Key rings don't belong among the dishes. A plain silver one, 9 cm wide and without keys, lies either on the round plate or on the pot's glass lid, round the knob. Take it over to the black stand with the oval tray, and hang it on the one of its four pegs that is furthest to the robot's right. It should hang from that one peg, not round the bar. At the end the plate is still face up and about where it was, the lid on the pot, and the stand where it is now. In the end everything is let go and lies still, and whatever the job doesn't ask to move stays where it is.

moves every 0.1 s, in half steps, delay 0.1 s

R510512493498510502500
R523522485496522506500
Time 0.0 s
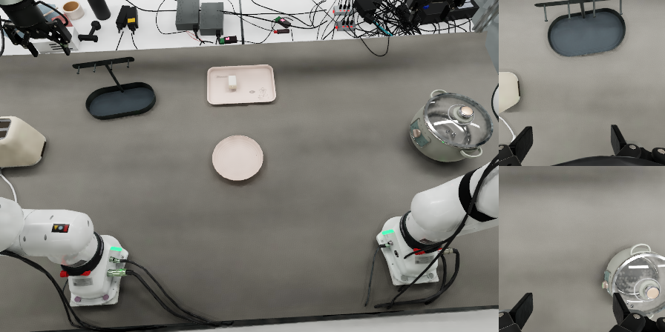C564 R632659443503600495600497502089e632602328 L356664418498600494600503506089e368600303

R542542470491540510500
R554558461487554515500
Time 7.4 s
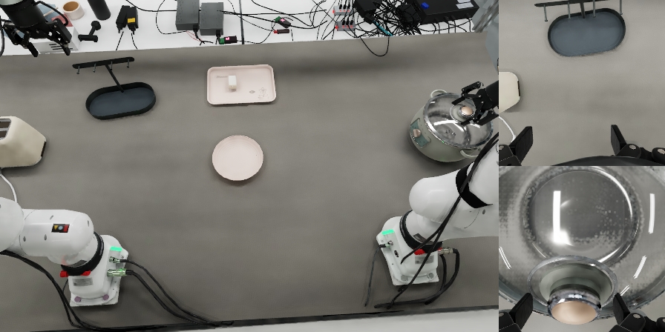C564 R688731410450587499505502400089e651608338 L356664418498600494600503506089e368600303

R502506494
R502506494496498502480
R502506494496498502480
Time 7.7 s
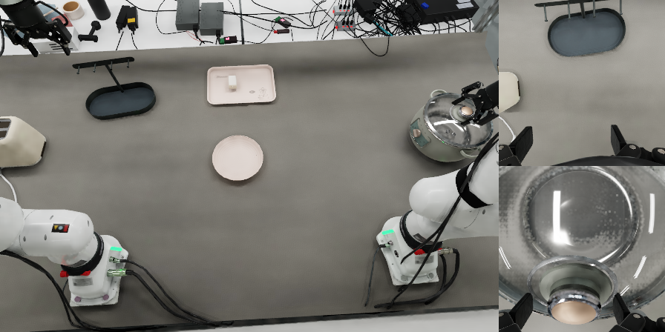C564 R688731410450587499505502400088e651608338 L356664418498600494600503506089e368600303

R502506494496500500481
R500508496496498500482
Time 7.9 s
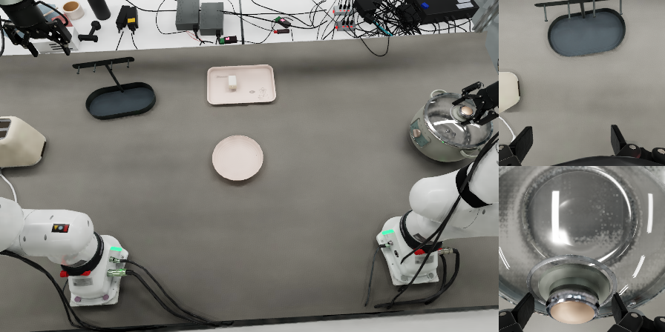C564 R688731410450586498505501400087e651608338 L356664418498600494600503506089e368600303

R498508496498500500482
R498508494498500500482
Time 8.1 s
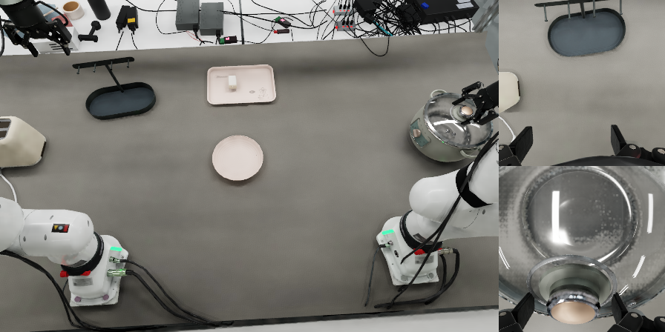C564 R688731410450586498505501400087e651608339 L356664418498600494600503506089e368600303

R498508494
R498508494
R498508494
R498508494
R498508494
R498508494
R498508494
R498508494
R498508494
R498508494
R498508494
R498508494498500500514
R498508494
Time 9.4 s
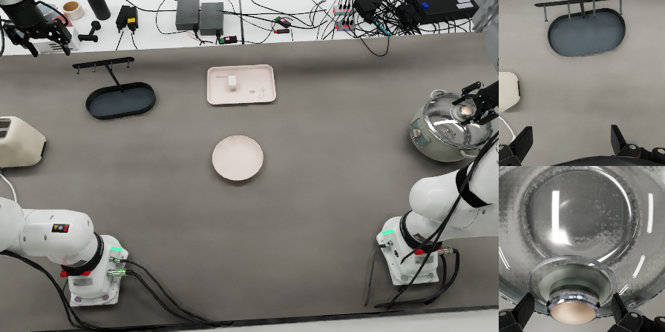C564 R688731410450586498505501400087e651608339 L356664418498600494600503506089e368600303

R498508494
R500506496
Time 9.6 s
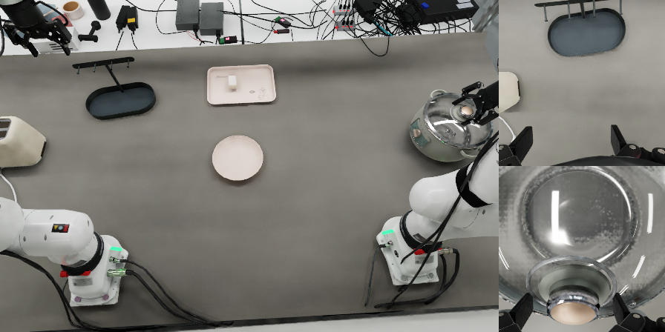C564 R688731410449586498505501400089e651608339 L356664418498600494600503506089e368600303

R500504496
R500504496
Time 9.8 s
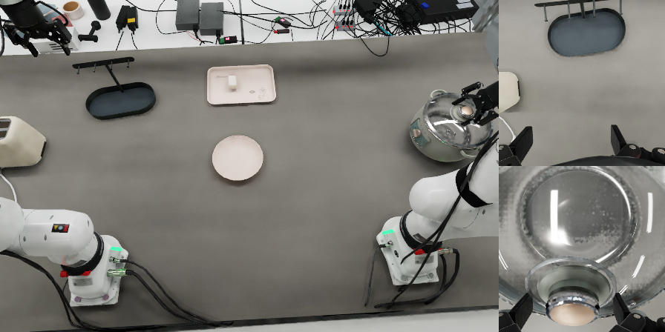C564 R688731410449586498505500400089e651608339 L356664418498600494600503506089e368600303

R500504496
R500504496
R500504496
R500504496
R502500498
R504496498
R506496500
R510496501
R510498501
R510498501
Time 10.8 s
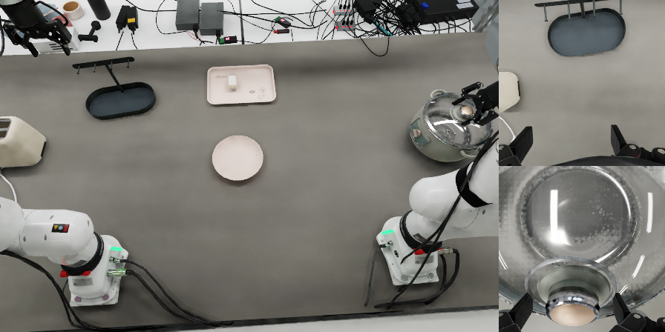C564 R688731409449586497506500400089e651609339 L356664418498600494600503506089e368600303

R510498501
R510500501
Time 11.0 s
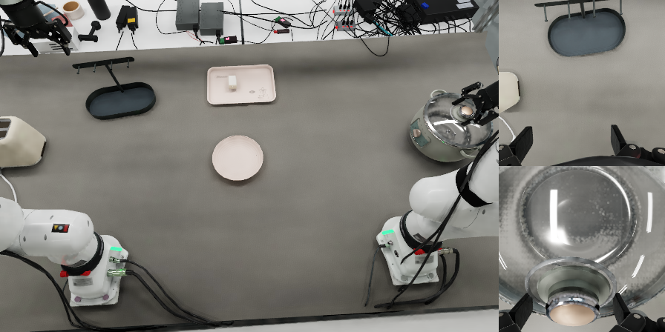C564 R688731409449586497506500400089e651609340 L356664418498600494600503506089e368600303

R510500501
R510500501
R510500501500500496479
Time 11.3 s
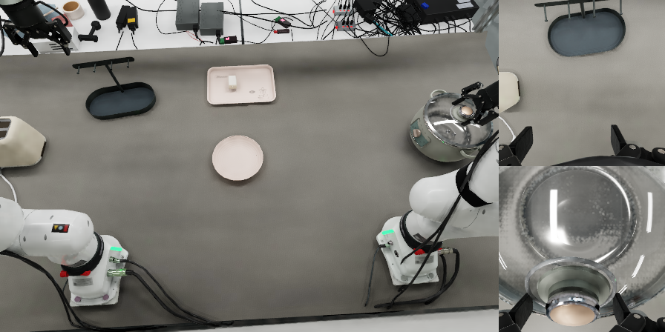C564 R688731409449586497506500400089e651609340 L356664418498600494600503506089e368600303

R510500501500500496479
R510502501500500496480
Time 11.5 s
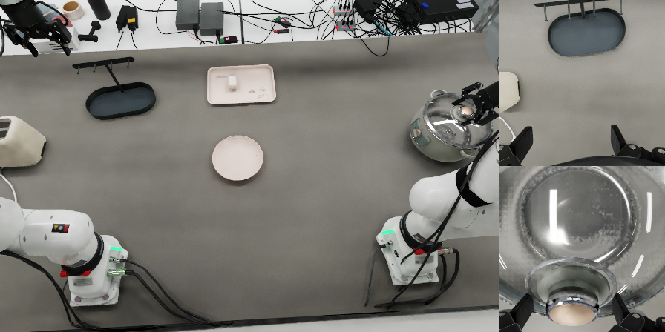C564 R688731409449586497506500400087e652609340 L356664418498600494600503506089e368600303

R508498502500500496482
R506498502500500496482
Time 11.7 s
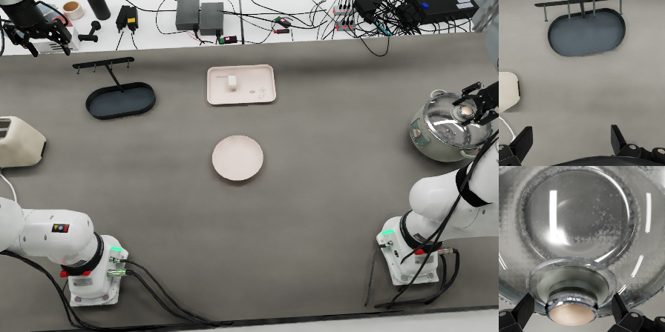C564 R689731409449586497506500400087e652609340 L356664418498600494600503506089e368600303

R506498502500500496482
R506498502
R506498502
R506498502
R506498502
R506498502
R506498502
R506498500
R506500500
R504500500
R504498500
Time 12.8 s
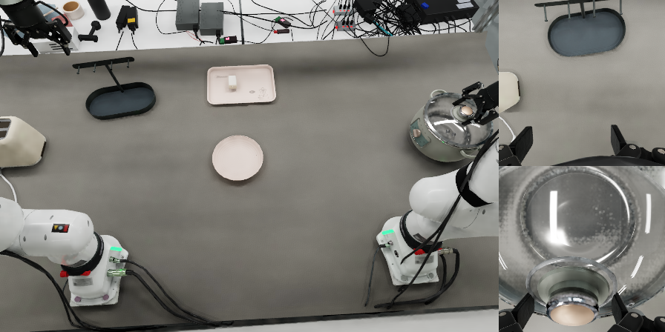C564 R689731410449586497506500400087e652609340 L356664418498600494600503506089e368600303

hold
hold
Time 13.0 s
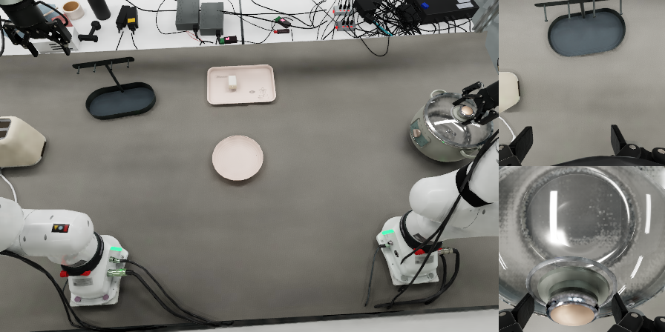C564 R689731410450586497506500400087e651609340 L356664418498600494600503506089e368600303

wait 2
R502484498 L514504501500500496500
R502470498 L528506504500500494500
R502446498 L552512505501502488500
R500420498 L574518508501502482500
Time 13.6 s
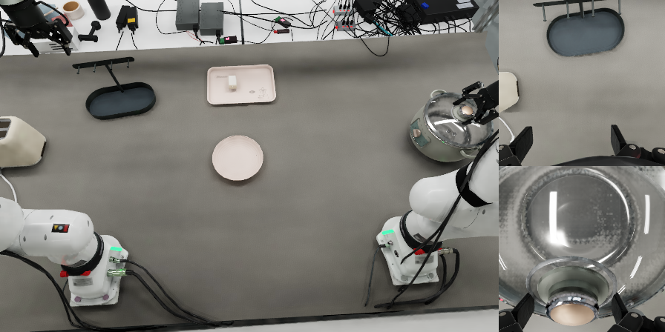C564 R690731410451587496506499400087e651608339 L358664418500600494600501506089e368600303

R496390498 L586522511501502478493
R488368493502502506490 L589524513501500478493
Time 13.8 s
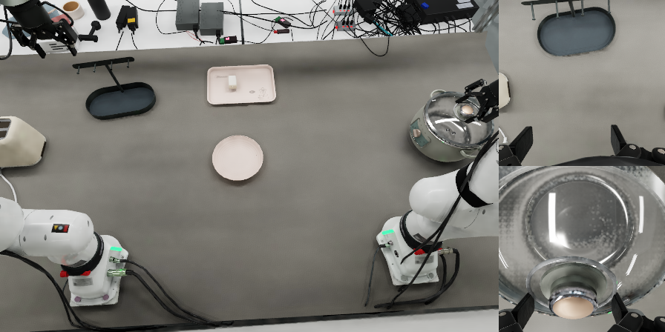C564 R692727411453588497506500400087e651608338 L364666418505600494600496505089e368600303

R451364489501502510490 L589524515503500478491
R418370489499502514490 L589524515503500478500
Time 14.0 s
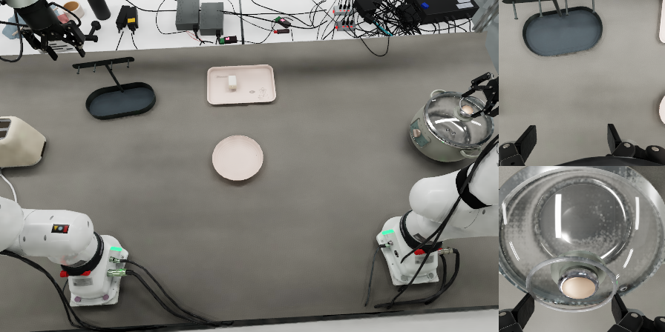C564 R692718412453588498505501400087e650606334 L370667419510599494599490504082e369600304

R372404491499500516490 L589522515503500478495
R340434493497500518490 L589522513501498478500
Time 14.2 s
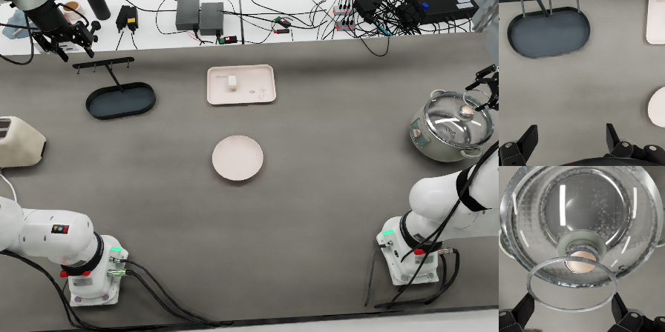C564 R687710413452588499504501400087e648604330 L376669420515599494599485504079e369600304

R318462492497500520490 L589522513501498478495
R308476489499502522490 L589522513501498478500
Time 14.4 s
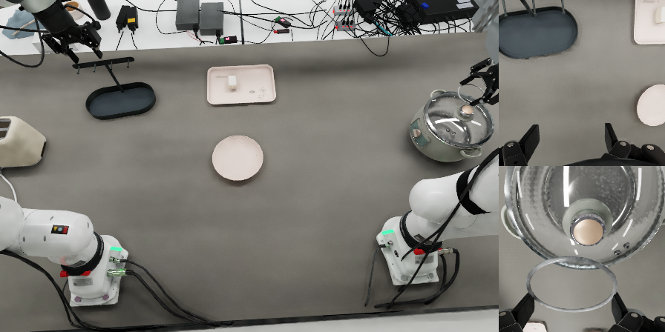C564 R676708414450587497505500400087e646603326 L382670420521598494598479503077e369600304

R310480493501504522490 L589522513501498478495
R312478496505506522490 L589522513501498478500
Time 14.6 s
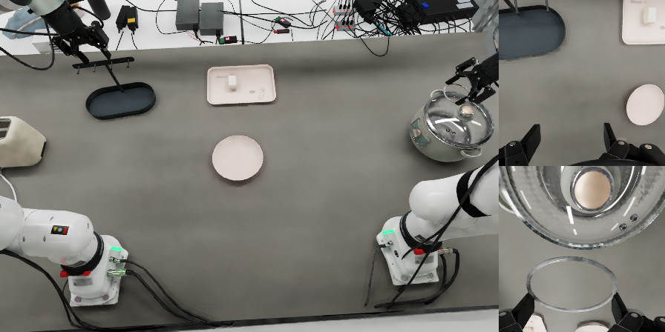C564 R667708415448586496505498400087e644602324 L387671421525597494597475503074e370600305

R314474498505506524490 L589522513501500478494
R314470498505506524490 L589522515503500478500
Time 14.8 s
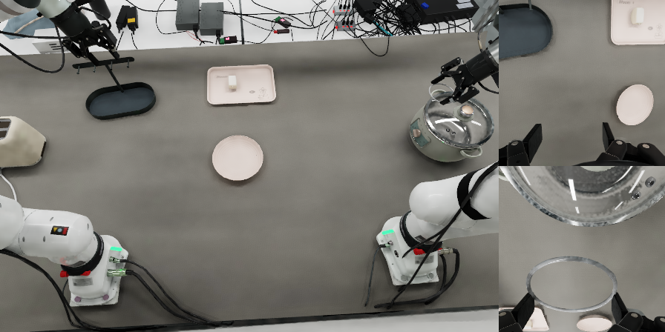C564 R652708416445584496505499400087e641601321 L395673421531595494595469503072e370600306

R316470496503508522490 L589522515503500478494
R318470496503508522490 L587522513503500478500
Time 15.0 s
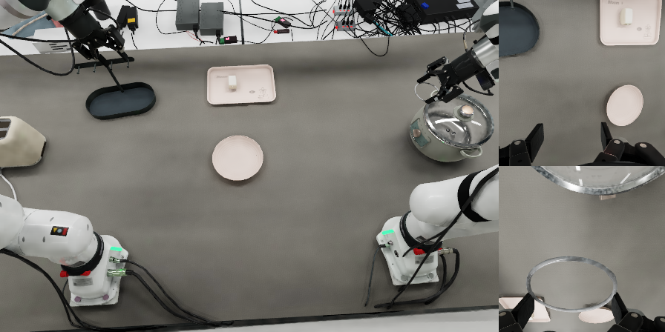C564 R639708417442582497504499400087e640600318 L401675422536593495593464503068e370600306

R318470496503508522490 L587522513501502478495
R320470496503506522490 L587520513503502478500
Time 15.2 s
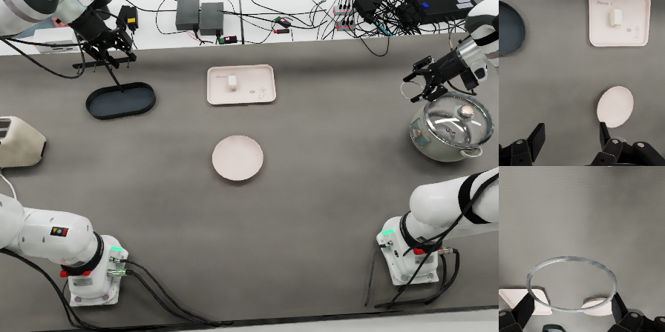C564 R627707419440580498503500400087e638600317 L408676423541591495591459503065e371601307

R322470496503506522490 L587520515503502478495
R324470496501506522490 L587520515503502478500
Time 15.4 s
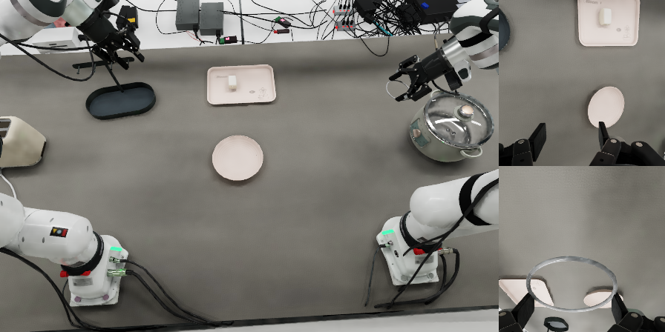C564 R615707420437578499503501400087e637600316 L414678423546589495589455503063e372601308

R326472496501506522490 L587522513503504478495
R328472494501506522490 L587522513503504476500
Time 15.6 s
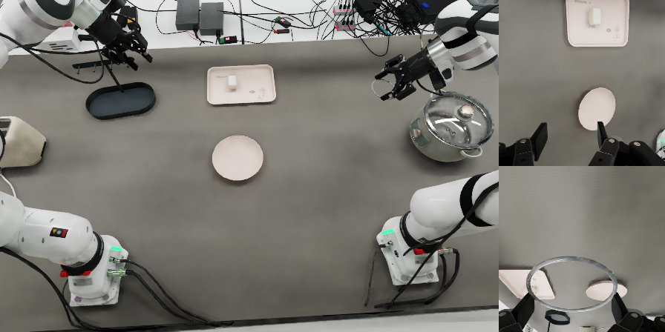C564 R602706421435576500502501400087e635600316 L420679424550586495587450502061e372601310

R330472497499506522490 L587522513503502476495
R332472497499506522490 L587522515503502478500
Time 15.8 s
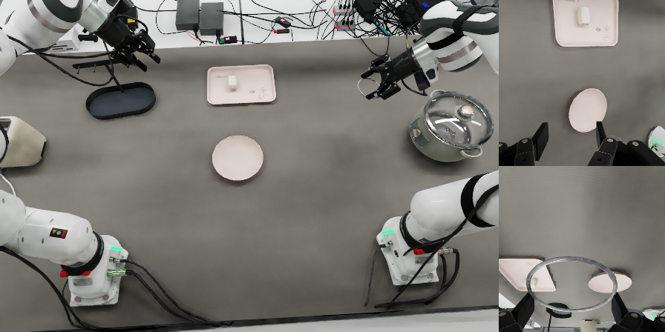C564 R590706422432574501501502400087e634600316 L426680424555583495583445501058e373601311

R332474501499506522490 L585522515503502478495
R334478503497506522490 L587520515503502478500
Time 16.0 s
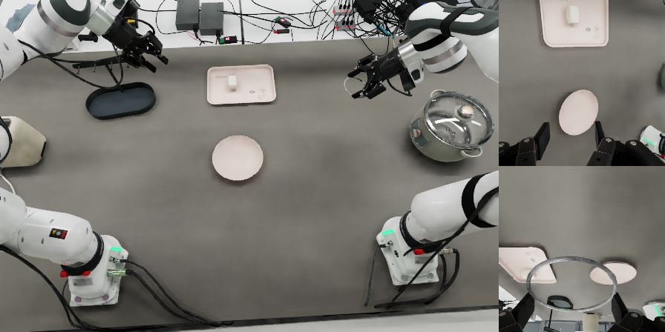C564 R578704422430571502500503400087e632600316 L432682425559580495580441501055e374602313

R333484507497506520490 L587520515503502478495
R333486511495504520490 L587520515503502478500
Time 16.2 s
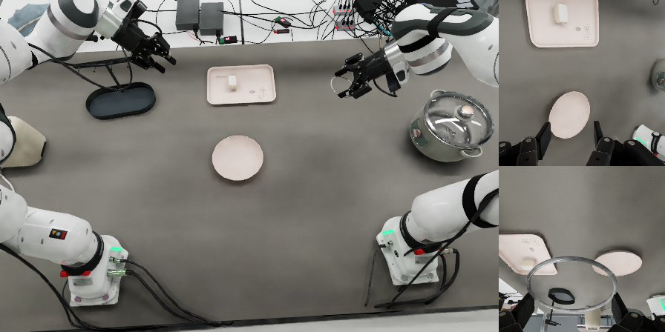C564 R567704422428569503499503400087e630600317 L439683426564577494577436500053e375602315

R329484517495504522490 L587520515503502478494
R326482522495504522490 L587520515503502478500
